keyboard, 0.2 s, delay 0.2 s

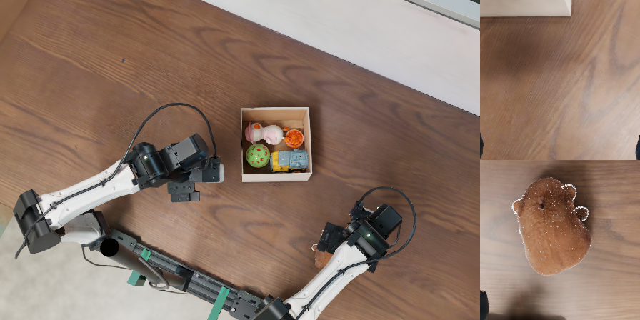R 251 1267 104, 2 100 4, 92 0 -39, 90. L -111 1234 281, 29 94 15, 4 14 -99, 90. Camera 1428, 0 97 25, 100 0 0

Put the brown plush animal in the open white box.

R> a1 f2
